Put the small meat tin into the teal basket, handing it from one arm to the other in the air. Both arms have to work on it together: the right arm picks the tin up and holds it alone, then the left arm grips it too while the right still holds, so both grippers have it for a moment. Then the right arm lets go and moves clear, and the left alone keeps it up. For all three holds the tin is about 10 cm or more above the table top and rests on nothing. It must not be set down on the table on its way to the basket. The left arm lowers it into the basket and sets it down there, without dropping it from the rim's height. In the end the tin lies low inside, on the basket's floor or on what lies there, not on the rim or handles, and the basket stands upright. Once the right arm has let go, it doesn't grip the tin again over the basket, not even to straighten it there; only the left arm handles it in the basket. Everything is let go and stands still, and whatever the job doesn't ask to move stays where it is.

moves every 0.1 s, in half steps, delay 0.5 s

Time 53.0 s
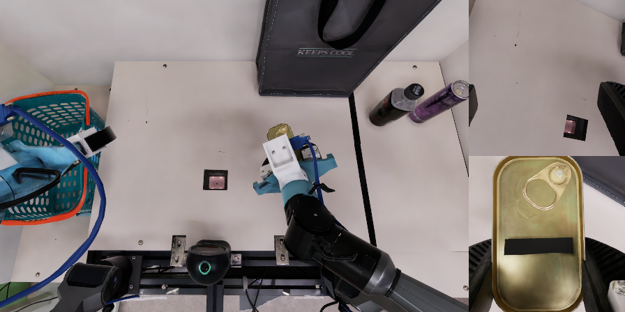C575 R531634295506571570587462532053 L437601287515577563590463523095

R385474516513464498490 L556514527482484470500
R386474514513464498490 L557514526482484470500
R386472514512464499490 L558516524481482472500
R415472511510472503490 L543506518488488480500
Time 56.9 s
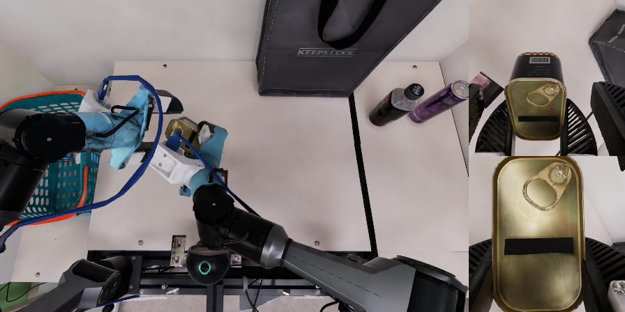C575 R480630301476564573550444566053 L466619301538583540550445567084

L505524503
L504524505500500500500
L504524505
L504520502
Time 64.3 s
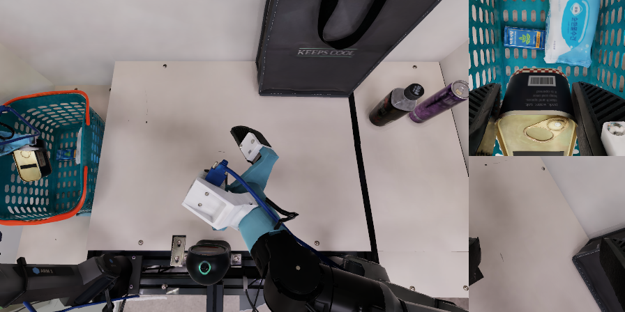C575 R497608285465556575551444565094 L364655298497598518599500515053

L510532481485504494490
L510530481485502494490
L512530482485502494490
L512526482487502495490
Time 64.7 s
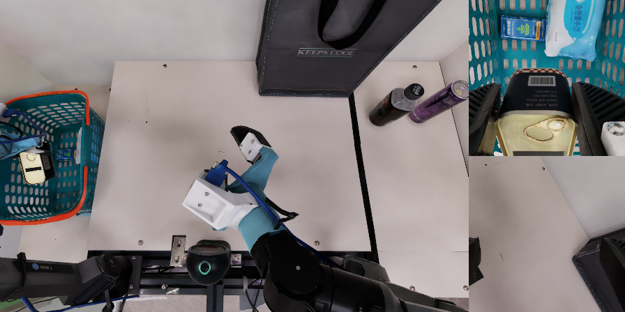C575 R497608285465556575551444565094 L364659297498599513599500515053

L511520483488504496490
L510516485490504497490
L510514485490504497490
L510514485490502497490
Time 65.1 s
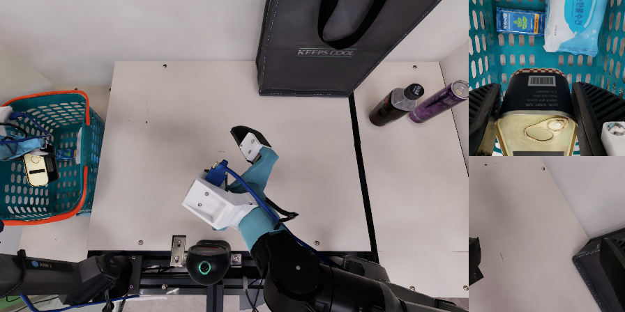C575 R497608285465556575551444565094 L364662296499599510599500515053

L510514485491502495490
L510512485491502495490
L509510487493502496490
L508506489495502497490
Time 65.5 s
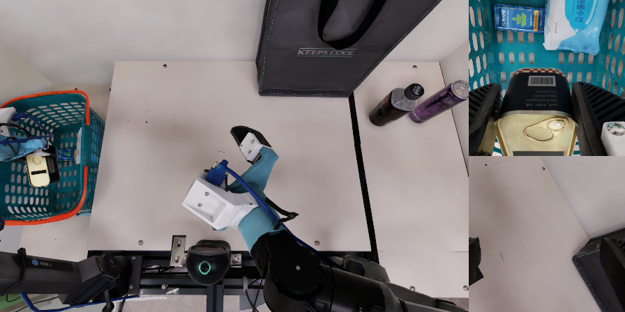C575 R497608285465556575551444565094 L364663296499600508599500515053

L506504492
L503502495
hold
hold
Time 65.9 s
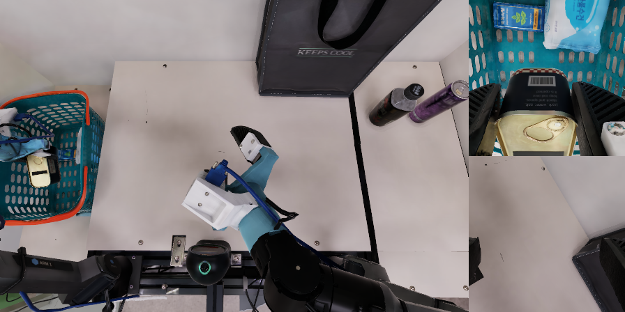C575 R497608285465556575551444565094 L364664296499600507599500514053

hold
hold
L500524496494500499490
L503548490488500498490
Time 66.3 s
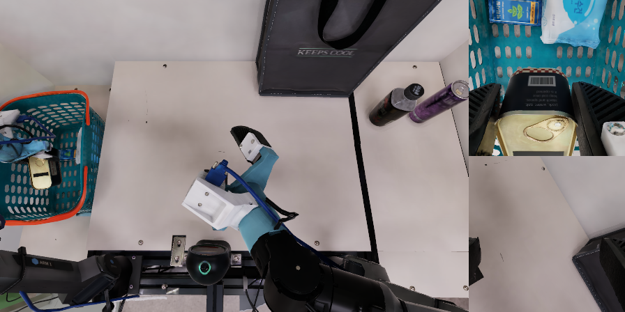C575 R497608285465556575551444565094 L365665295500600505599499514053

L504566488483500498490
L504572488482500500490
L501572489482498500490
L500570491484498501490
L500570491484498501490
L499570493484500501490
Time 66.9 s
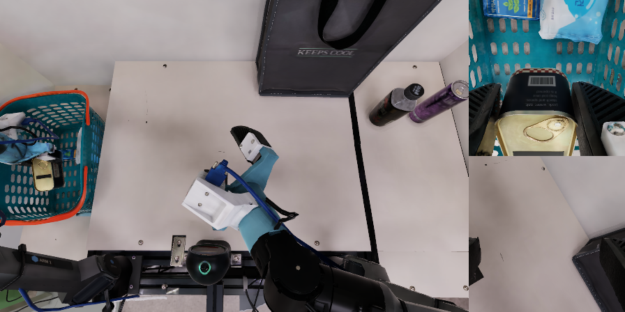C575 R497608285465556575551444565094 L366671293503600498599498513053

L496544498490500502490
L494538503494500503490
L493536505495498504490
L492538507495498502490
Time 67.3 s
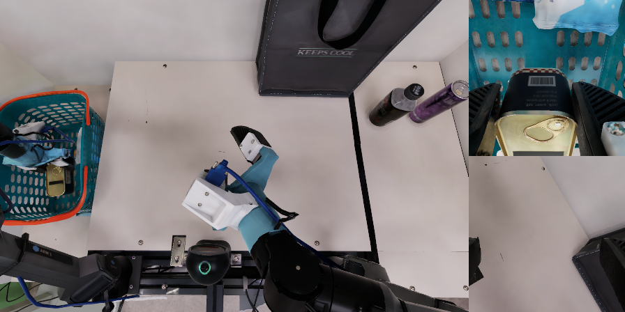C575 R497608285465556575551444565094 L367681291504599488599498514053

L493526505
L494520506499500502490
L494518506498500504490
L494520506
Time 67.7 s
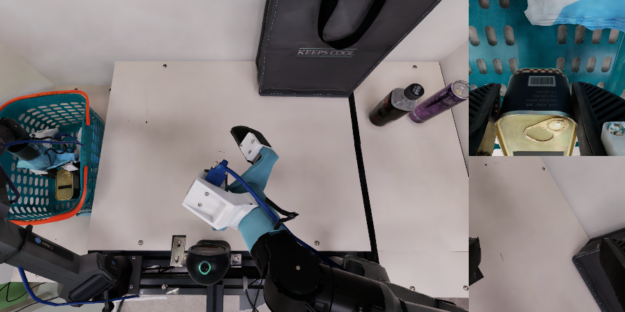C575 R497608285465556575551444565094 L368691289505598480599498514053

L494518506
L494516506499500502490
L494516506
L494518506
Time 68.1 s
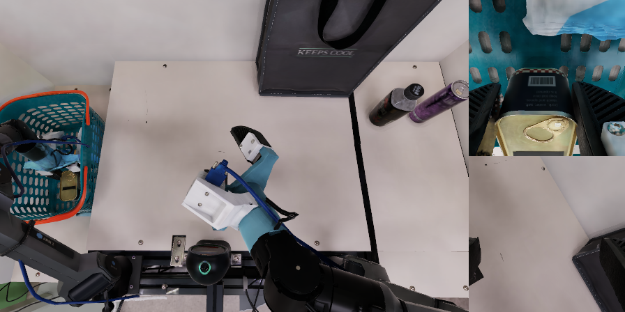C575 R497608285465556575551444565094 L368696288506597477599498514053

L495512504
L494506506
L494500508
L494500508
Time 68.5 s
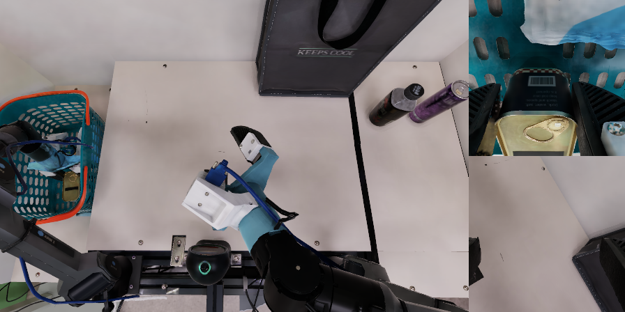C575 R497608285465556575551444565094 L368699288505597475599498514053

L494500508
L494500508
L496500507
L497500505
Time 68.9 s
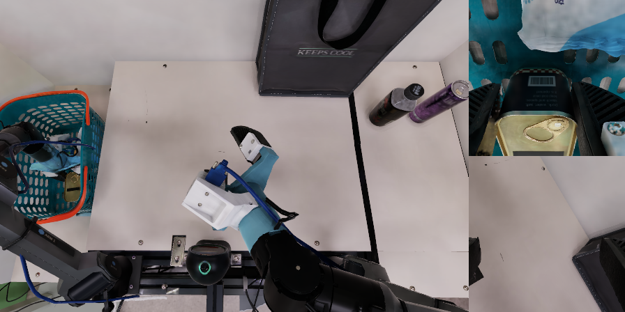C575 R497608285465556575551444565094 L368701288505597475599498514053

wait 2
L499506502
L500512500
L500518500
L500524500
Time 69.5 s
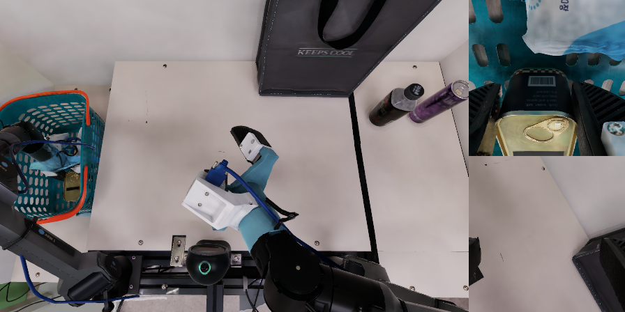C575 R497608285465556575551444565094 L367701289505597475599499514053

L501528498
L500500500
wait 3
L499504502500500500524
L499504502500500500524
L500504500500500500520
L502502496
L503502495
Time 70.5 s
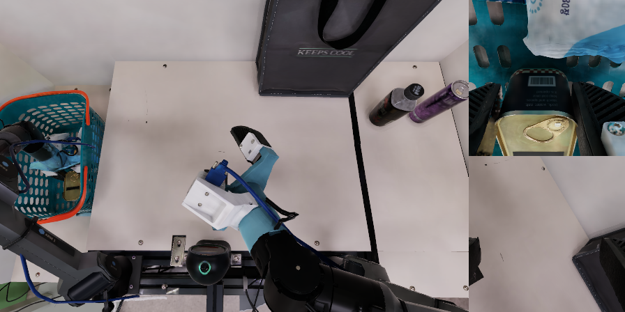C575 R497608285465556575551444565094 L367701289504597475599499514053

L503502495
L503502495
L503470504503500499500
L500438513509500500500
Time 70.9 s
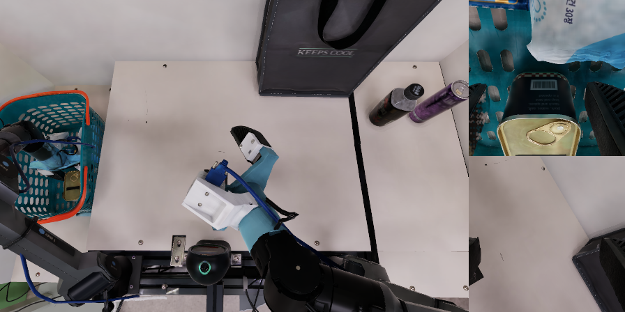C575 R497608285465556575551444565094 L367701290504597476599500514075

L499402522515500501500
L501380528521498502500
L504374531529498502500
L504374531533498502500
L504374527536498501500
L505376525536498501500
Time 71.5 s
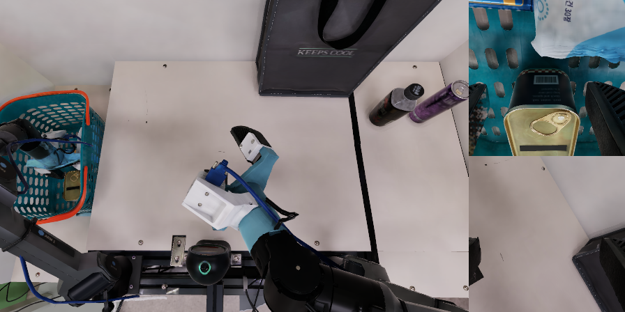C575 R497608285465556575551444565094 L366696291502598479599500513075

L506374519537500499500
L509374514538500500500
L508378506536500501500
L510384503533500502500
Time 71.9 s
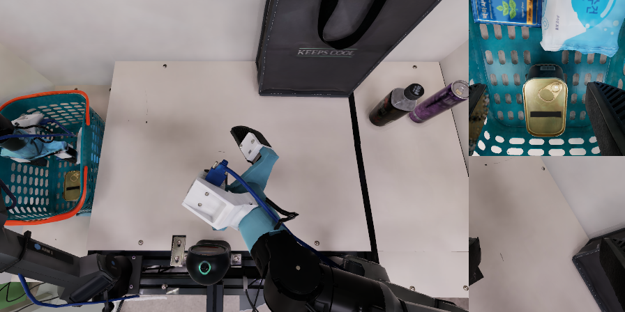C575 R497608285465556575551444565094 L365676298499600496599502513075

L510426498521500500500
L510462498510500498500
L507486499
L507490499
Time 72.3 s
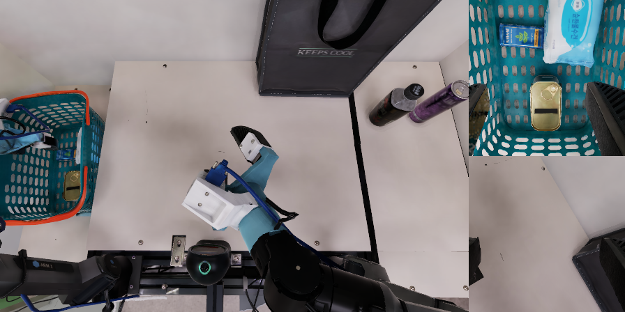C575 R497608285465556575551444565094 L364653301496598520599501514075

L507490499
L506492501
L504492500
L502494501
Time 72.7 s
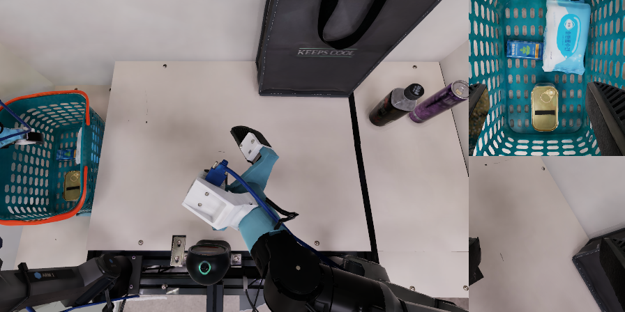C575 R497608285465556575551444565094 L365645301496596527599501513075

L500496500
hold
hold
hold
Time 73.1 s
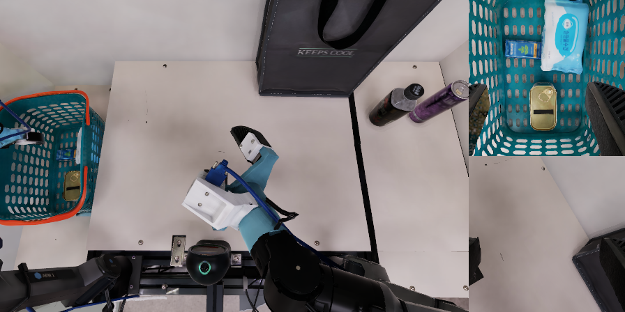C575 R497608285465556575551444565094 L365644301496596527599500514075

hold
hold
hold
hold
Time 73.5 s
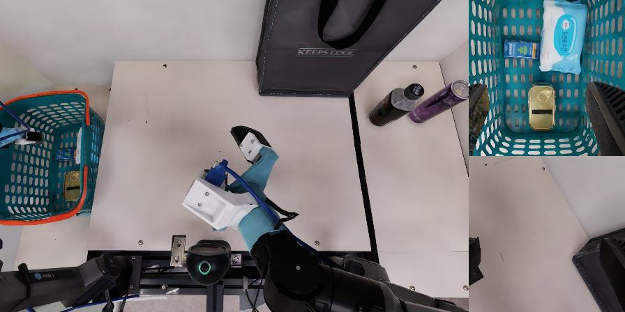C575 R497608285465556575551444565094 L366644300497596527599499514075

hold
hold
hold
hold
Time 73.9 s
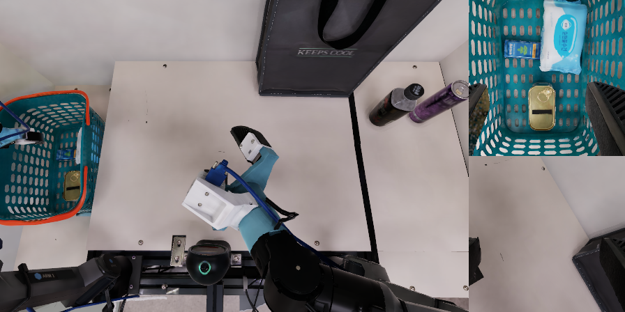C575 R497608285465556575551444565094 L366644300497596528599499514075

hold
hold
hold
hold
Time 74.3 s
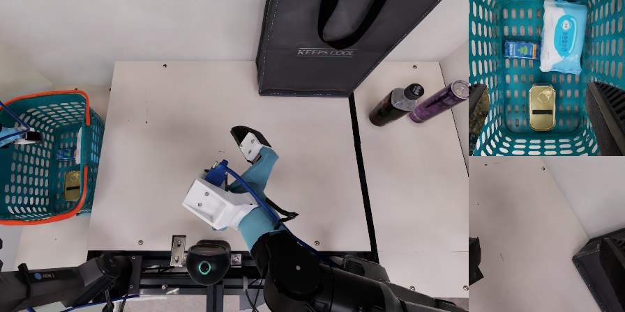C575 R497608285465556575551444565094 L366644301497596528599500514075

done
